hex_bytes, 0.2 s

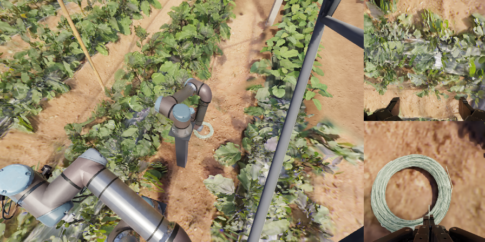R 177 1720 1062, 29 96 -3, -12 1 -99, 2. L -556 727 170, -43 89 15, -30 1 -95, 88. Camera 1941, 0 83 55, 100 0 0

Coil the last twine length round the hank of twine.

82785A87A7E182A815FFF800800800800800800000
